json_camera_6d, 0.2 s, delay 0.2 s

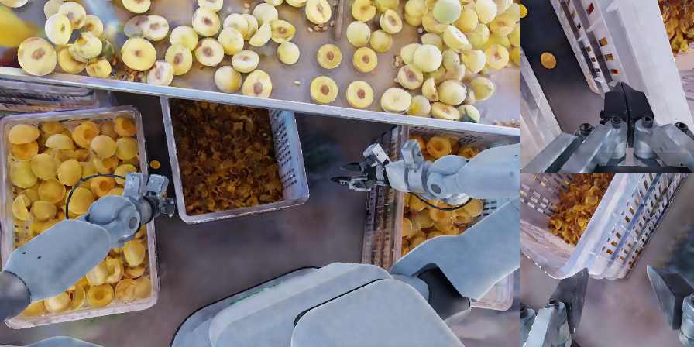R 211 0 1201, -72 -2 70, 58 -58 57, 52. L -230 74 1215, 25 -6 97, 96 17 -23, 1. Camera 1455, 16 -17 -97
{"right": {"position": [0.211, 0.000, 1.201], "rotation": [-0.391, -0.813, -0.431, 0.576, -0.582, 0.574], "gripper": 0.052}, "left": {"position": [-0.230, 0.074, 1.215], "rotation": [0.152, -0.983, -0.099, 0.957, 0.171, -0.234], "gripper": 0.001}}

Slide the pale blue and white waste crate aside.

{"right": {"position": [0.266, 0.006, 1.209], "rotation": [-0.478, -0.813, -0.332, 0.565, -0.575, 0.592], "gripper": 0.052}, "left": {"position": [-0.207, 0.080, 1.215], "rotation": [0.118, -0.986, -0.119, 0.944, 0.148, -0.294], "gripper": 0.003}}
